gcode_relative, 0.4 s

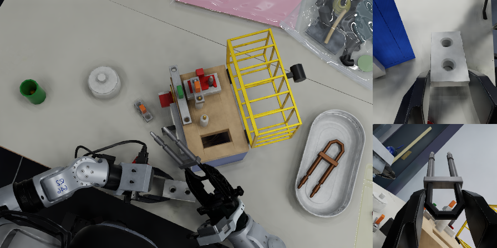R 221 -28 150, 40 77 50, 40 -64 65, 37. L 186 24 30, 20 -87 -46, -98 -22 0, 36. Camera 101 -53 940, 24 9 -97, 37 -93 0

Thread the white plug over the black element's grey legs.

T1 G91 G1 X0.0 Y0.0 Z0.0 A0.0 B0.0 C0.0 S0.0
T2 G91 G1 X-5.1 Y13.5 Z40.8 A-2.9 B0.1 C-0.3 S0.0
